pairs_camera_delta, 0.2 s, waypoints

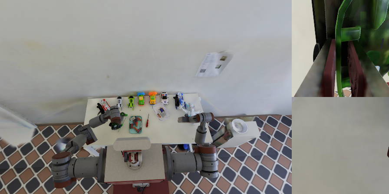R 337 217 1370, -14 23 96, 99 5 13, 84. L -282 218 1358, -18 46 87, 90 43 -4, 9. Camera 1410, 0 -52 -85

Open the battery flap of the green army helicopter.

R: position x=-3 y=-4 z=-10 rotation rx=+0.3 ry=-1.9 rz=+1.7 | L: position x=+1 y=-4 z=+1 rotation rx=-0.7 ry=+5.8 rz=+7.2 grip=-9
